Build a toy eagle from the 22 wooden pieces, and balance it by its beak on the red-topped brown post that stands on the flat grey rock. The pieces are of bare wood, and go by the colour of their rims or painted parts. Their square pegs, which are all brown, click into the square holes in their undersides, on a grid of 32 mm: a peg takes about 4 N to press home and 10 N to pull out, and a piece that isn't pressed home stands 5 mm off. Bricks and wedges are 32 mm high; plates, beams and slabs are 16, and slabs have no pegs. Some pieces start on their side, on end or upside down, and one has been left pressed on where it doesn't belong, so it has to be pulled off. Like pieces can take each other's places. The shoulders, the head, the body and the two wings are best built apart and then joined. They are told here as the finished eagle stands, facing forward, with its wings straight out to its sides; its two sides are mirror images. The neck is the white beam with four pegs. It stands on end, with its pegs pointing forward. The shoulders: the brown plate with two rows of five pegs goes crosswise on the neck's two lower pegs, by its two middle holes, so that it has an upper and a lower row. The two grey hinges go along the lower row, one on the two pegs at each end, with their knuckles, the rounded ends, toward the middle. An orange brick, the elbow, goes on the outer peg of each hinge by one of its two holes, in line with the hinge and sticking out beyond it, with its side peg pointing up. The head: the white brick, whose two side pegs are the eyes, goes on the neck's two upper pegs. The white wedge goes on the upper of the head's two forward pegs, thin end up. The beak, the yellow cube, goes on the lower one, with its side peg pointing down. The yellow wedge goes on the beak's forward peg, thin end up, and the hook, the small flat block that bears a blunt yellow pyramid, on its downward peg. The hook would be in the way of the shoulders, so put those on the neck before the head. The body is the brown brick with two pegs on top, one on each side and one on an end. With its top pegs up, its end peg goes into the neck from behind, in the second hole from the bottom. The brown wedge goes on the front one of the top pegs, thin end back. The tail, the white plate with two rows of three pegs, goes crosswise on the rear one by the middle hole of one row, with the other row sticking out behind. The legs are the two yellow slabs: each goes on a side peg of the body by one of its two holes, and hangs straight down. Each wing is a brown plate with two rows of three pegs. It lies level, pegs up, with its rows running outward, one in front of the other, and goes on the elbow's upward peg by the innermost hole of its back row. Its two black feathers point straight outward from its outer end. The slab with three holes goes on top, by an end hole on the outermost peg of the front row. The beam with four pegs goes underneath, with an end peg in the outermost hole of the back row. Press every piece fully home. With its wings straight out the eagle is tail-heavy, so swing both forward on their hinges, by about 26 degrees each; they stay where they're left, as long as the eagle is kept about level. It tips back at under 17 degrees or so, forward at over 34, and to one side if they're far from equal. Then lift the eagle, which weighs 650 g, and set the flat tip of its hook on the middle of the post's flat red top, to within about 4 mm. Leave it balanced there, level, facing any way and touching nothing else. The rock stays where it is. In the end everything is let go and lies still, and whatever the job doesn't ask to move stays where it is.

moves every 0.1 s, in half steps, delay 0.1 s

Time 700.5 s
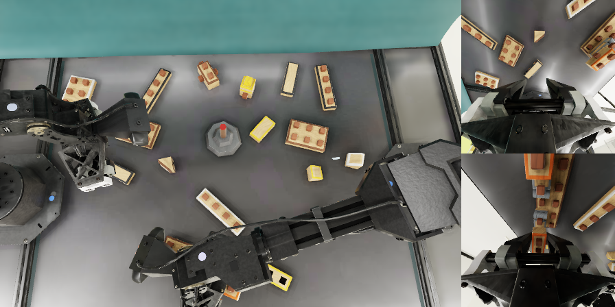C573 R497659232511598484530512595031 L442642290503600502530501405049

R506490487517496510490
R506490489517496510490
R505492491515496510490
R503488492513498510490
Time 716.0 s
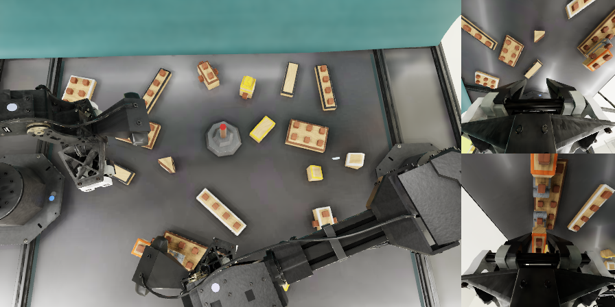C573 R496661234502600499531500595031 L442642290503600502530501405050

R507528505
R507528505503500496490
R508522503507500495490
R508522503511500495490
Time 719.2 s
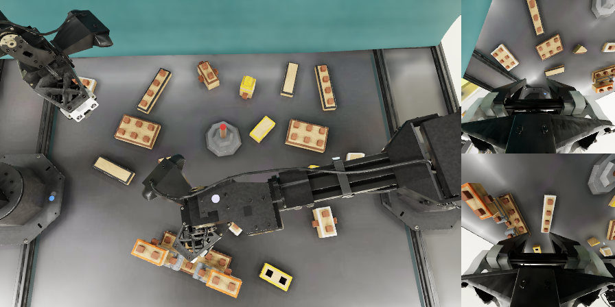C573 R496656263503600499563499578050 L426636318500600502575501434050

R497556534502506502500 L485518520502492498500
R498554526 L488528511
R501546524 L489528507
R502540527 L491526507
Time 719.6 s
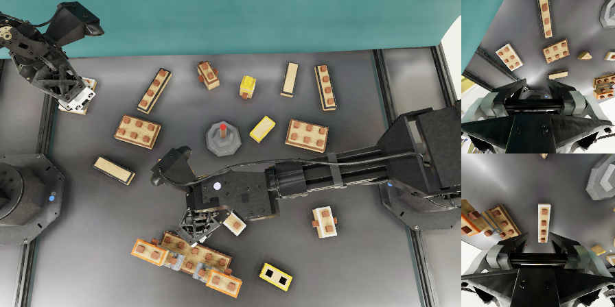C573 R495664267500600499566501575050 L423639322501600503579501439050

R502530527 L494520503
R504524527 L494516501
R505518521 L496510501
R505514519 L496506501
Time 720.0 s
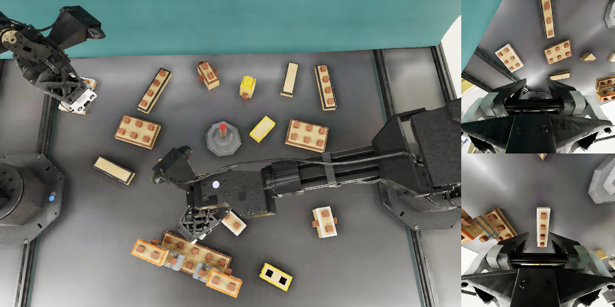C573 R494667268500600499566501575050 L423641322501600503579501439050

R505510519 L496504499
R506510517 L496504499
R505510521 L496504499
R505510521 L496502499
R506510517 L496504497
R505510519 L496502497
R504510513
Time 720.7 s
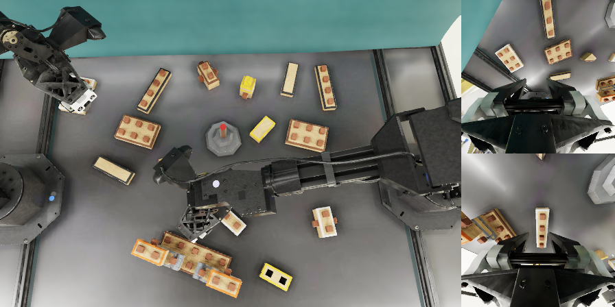C573 R495667268500600499566500575050 L422642322501600503579501439050

R505510511 L498502498
R505510511
R501506510
R503506508 L496502499
R505506509 L496502499
R505508511
R503506510
R503504510
R503506510
R505504509
R504506513
R503506508
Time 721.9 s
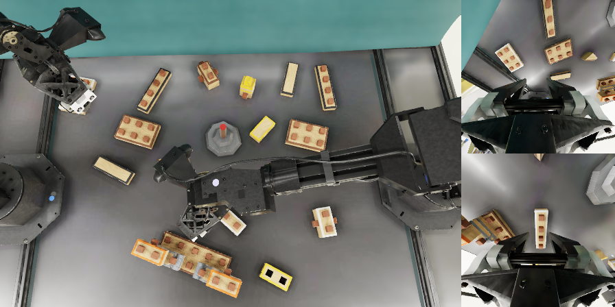C573 R495668269500600500566500575050 L422642322501600502579501439050

R503504505
R503502505
R503504505
R501502504
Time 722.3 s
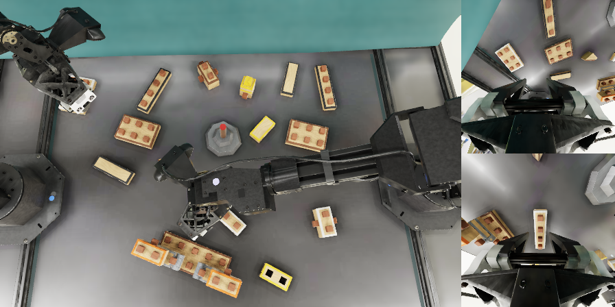C573 R495668270501600500567500575050 L422642322501600503579501439050

hold
R501518508
R497528508
R497534508
R499530506
R500524502
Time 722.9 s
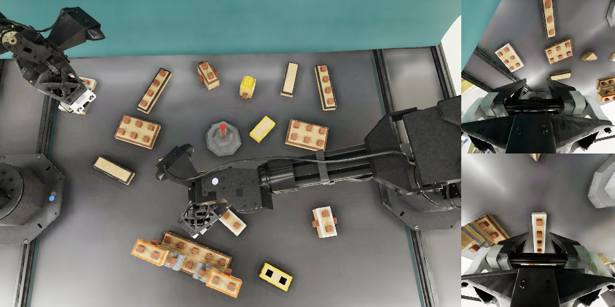C573 R495672271501600500567500574050 L422642322501600503579501439050

R500518500
R502514502
R502512500
R500506502
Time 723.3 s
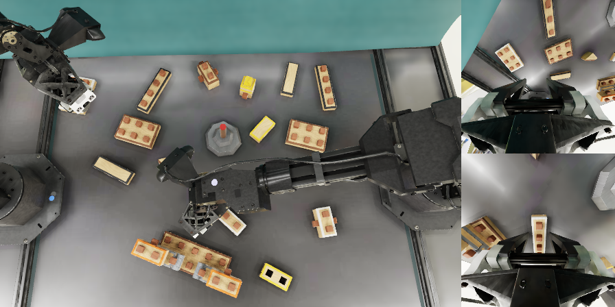C573 R494675271501600500567500574050 L422642322501600503579501439050

R502506500
R502504502500498498460
R502504500500498500460
R502502500500500500464
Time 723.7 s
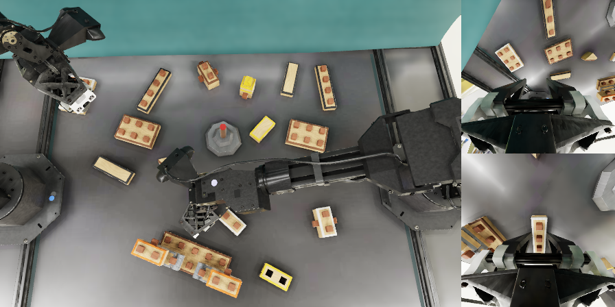C573 R494676271501600500566499575033 L422642322501600503579501439050

R502500502500500500471
R500500502500500500471
R502500500500502500471
hold
hold
R502504500
hold
hold
hold
R504502501
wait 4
R504504501
hold
R506472499500492500490
R510442501500484500490
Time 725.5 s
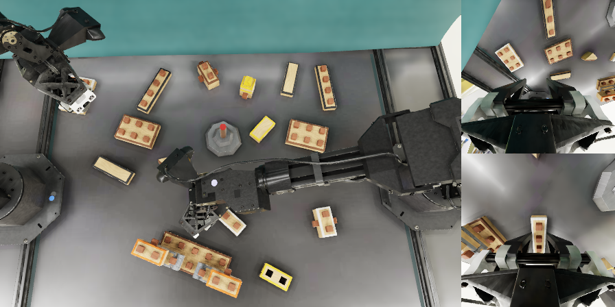C573 R495676271501600500565499576030 L422642322501600503579501439050

R525428497500458500490
R533420496499438504490
R541440494497428504490
R545456492498424502490
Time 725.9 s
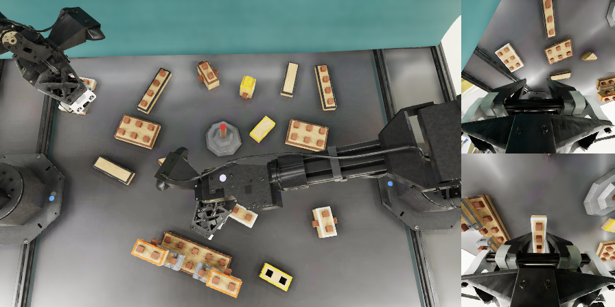C573 R499667272502600500542499591030 L422642322501600503579501439050

R544480490498430502490
R538490485497436504490
R523520493499460504490
R512544500499480504490
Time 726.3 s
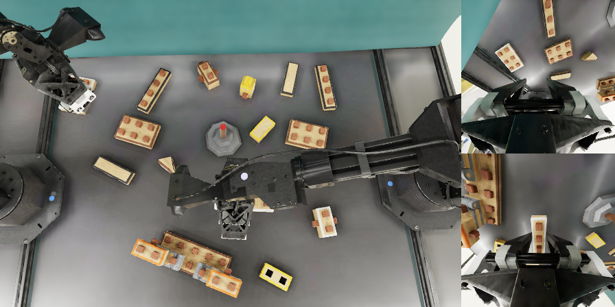C573 R507666272502600500501500600030 L422642322501600503579501439050

R502546502499492504490
R499544506
R501538506
R499530508
